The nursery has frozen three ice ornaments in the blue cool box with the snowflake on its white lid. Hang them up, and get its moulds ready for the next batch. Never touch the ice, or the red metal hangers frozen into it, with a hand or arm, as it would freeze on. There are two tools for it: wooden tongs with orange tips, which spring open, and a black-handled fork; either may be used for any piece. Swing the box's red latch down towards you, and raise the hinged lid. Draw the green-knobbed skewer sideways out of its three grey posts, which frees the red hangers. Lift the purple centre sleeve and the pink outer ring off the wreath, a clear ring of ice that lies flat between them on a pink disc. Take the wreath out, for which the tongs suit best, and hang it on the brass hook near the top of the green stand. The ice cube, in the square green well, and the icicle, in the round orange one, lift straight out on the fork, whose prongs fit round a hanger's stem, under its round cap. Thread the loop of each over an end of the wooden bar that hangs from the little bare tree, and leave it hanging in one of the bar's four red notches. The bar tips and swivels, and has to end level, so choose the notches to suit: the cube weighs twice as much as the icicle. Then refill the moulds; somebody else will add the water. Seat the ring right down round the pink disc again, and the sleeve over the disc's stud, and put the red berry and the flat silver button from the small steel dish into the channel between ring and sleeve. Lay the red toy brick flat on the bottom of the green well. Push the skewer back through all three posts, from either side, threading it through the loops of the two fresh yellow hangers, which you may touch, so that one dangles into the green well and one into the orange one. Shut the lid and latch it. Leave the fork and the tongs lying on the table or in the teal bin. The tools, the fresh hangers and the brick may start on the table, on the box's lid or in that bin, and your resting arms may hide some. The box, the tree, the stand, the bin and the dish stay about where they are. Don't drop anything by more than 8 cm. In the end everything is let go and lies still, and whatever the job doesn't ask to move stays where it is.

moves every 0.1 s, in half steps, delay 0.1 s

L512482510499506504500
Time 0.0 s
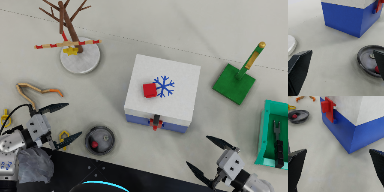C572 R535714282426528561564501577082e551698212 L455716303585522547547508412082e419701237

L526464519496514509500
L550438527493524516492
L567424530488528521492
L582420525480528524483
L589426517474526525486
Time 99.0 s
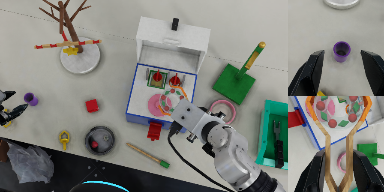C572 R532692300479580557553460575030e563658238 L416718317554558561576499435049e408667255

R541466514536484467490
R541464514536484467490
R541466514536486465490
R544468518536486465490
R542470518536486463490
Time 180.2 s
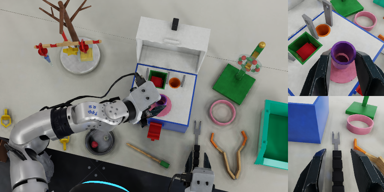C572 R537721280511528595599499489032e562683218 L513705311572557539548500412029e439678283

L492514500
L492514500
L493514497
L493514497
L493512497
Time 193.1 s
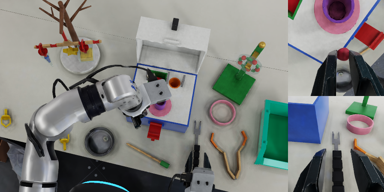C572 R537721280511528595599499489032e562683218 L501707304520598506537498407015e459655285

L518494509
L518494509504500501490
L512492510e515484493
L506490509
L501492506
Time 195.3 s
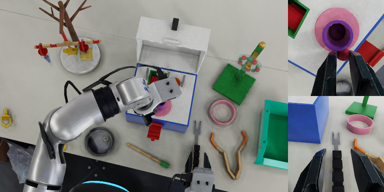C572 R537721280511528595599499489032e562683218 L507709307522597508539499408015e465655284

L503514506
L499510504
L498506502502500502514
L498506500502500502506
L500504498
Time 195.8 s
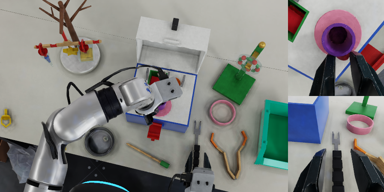C572 R537721280511528595599499489032e562683218 L507711308521597509539500408020e466656284

hold
hold
hold
hold
hold
hold
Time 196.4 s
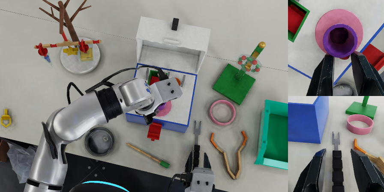C572 R537721280511528595599499489032e562682219 L507711308521597510539501408020e466656284

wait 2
R512490512494496501500 L498478498
R523482526486492501500 L496456499
R539476543478488502524 L483446495499502496500
R543480553474488505524 L470448494499502494500
R539486545476492505511 L472460491501504494500
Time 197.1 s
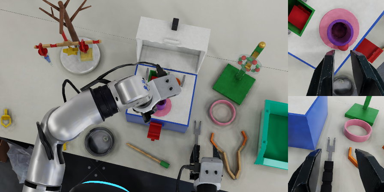C572 R542718286505535593600496496049e565674222 L505705307522597509539500408020e463653284

R540500547474492505525 L460476483502506489500
R543510553472492503525 L441488481503508483500
R551514555471494499512 L437492478504510481500
R548520546473494499500 L448506471507510484500
R545524542478492500500 L448520471510506486500
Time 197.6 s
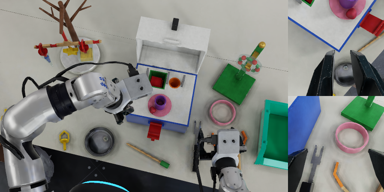C572 R551719298496555583600499506079e565666227 L490701305532594511537498407020e441653283

R542524541480492500500 L444526472510502486500
R539516533485496499500 L451532469510500488500
R534510526489498498500 L459538465511498492500
R527504523492498500500 L463540464509494494500
R520496521 L481524475505496495500
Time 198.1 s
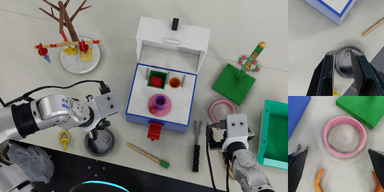C572 R556725303490565575599501512079e565669231 L477710299536592517541501409020e425657277

R517492513 L490524478502496498500
R510488510 L490530480500496498500
R509486513506502499500 L483536477498494498500
R509484513506502499500 L486530480500494498500
R509484513506502499500 L489524488
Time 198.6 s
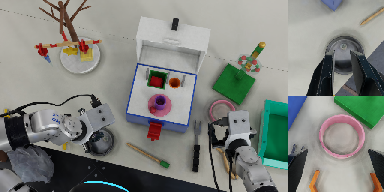C572 R557726303490567573599501513079e565670232 L473716293537591518545500411020e420660273

R506486511 L495514493
R503490507 L497514494
R503494504 L495514495500498500500
R500496502 L495518493
L495516495500496500500
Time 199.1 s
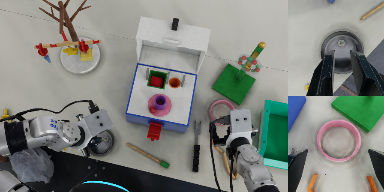C572 R558724305490566575599501512079e565670233 L472720291537591519546499411020e418662272

L495516495
L495516495
L495510497
L498506498
hold
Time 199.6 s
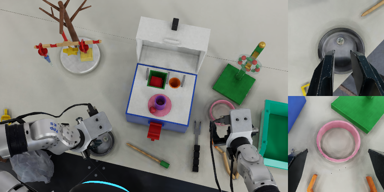C572 R558724305490566575599501512079e565669233 L471722290537591519548499412020e418663272

hold
hold
hold
hold
hold
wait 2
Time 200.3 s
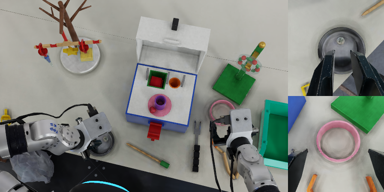C572 R558724305490566575599501512079e565669232 L471722290537591519548500412020e418664272

L502520502498498500506
L505536505498498500506
L505536507
L506530511
L507526507
L507522507
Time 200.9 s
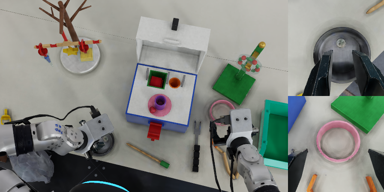C572 R558724305490566575599501512079e565669232 L472729291536591518548498413026e419667273

L505514505
L505512505
L505514503
L505516505
L505516505
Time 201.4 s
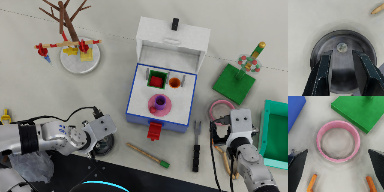C572 R558724305490566575599501512079e565669232 L473733291536591519549499413026e421670274

L505512503
L502510500
L499508494
L497508493496502503474
L497508493496502503474
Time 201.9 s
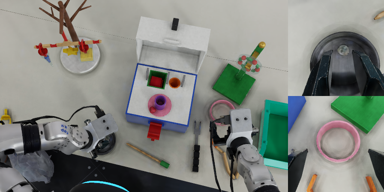C572 R558724305490566575599501512079e565669232 L474734293537590521549500413020e421671275

L494508491496502503487
L496508491496502503487
L496508491496500503487
L494508491
L496508491
L496508491
L496508491
L496508491
L496508491
L496508491
L496508491
L496508491
L496508491
L496508491
L496508491
L496508491
L496484491
L496462491
